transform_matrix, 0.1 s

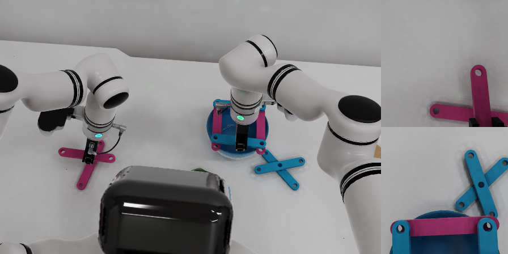R 405 -100 109, 5 -3 -100, -100 -3 -5, 22. L 360 237 66, 2 26 -97, 100 -6 0, 21. Camera -74 -33 1055, 47 4 -88, 9 -100 0
right matrix: 0.024 -0.998 0.052 0.405 -0.999 -0.025 -0.025 -0.100 0.026 -0.051 -0.998 0.109; gripper: 0.022
left matrix: 0.053 0.998 0.018 0.360 0.964 -0.056 0.259 0.237 0.260 0.004 -0.966 0.066; gripper: 0.021

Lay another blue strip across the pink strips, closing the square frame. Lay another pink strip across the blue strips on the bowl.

right matrix: 0.023 -0.998 0.051 0.404 -0.999 -0.024 -0.024 -0.099 0.025 -0.050 -0.998 0.106; gripper: 0.034
left matrix: 0.052 0.998 0.018 0.360 0.964 -0.055 0.259 0.237 0.259 0.004 -0.966 0.066; gripper: 0.008
